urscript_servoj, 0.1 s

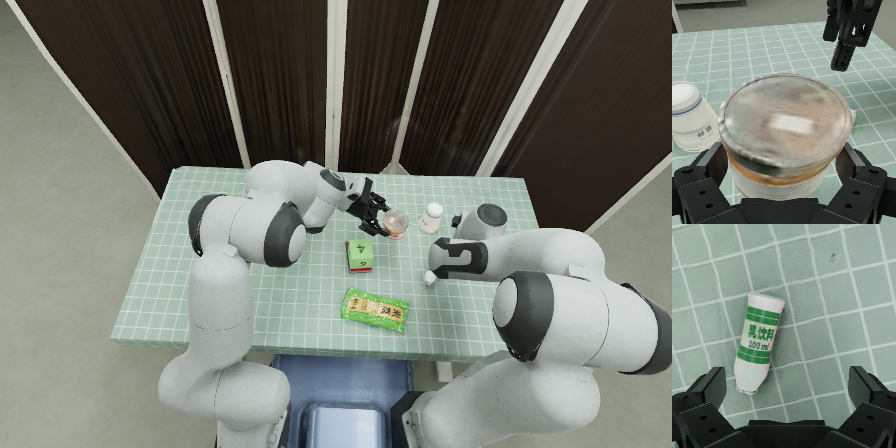R joints 35 -6 -46 -157 -10 160 -34, 424 -315 112, 13 -1 -99, -22 -97 -2, 85. L joints -6 32 -15 -109 -68 122 87, 542 -122 144, -18 -85 -50, -98 20 0, 74. Camera -126 46 1135, 55 0 -83, 4 -100 2
servoj([0.6101, -0.1031, -0.8043, -2.7343, -0.1661, 2.7882, -0.5995]) # right
rq_move(1) # right
servoj([-0.1014, 0.5567, -0.2584, -1.8975, -1.1814, 2.1300, 1.5176]) # left
rq_move(34) # left

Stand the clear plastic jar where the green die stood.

servoj([0.6850, 0.0125, -0.7581, -2.7026, -0.0364, 2.8519, -0.5962]) # right
servoj([0.0290, 0.3699, -0.1973, -2.1253, -1.1160, 1.9794, 1.6267]) # left
rq_move(154) # left
